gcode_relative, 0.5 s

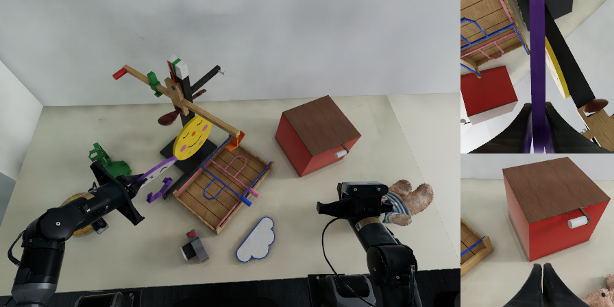R 220 -303 276, 84 -5 -55, -5 -100 2, 0. L 265 194 295, 65 -47 -60, 74 56 36, 7. Camera -3 4 895, 48 -5 -88, -7 -100 2

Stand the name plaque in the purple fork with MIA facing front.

T2 G91 G1 X31.2 Y16.9 Z-34.9 A-7.1 B15.1 C7.2 S0.0
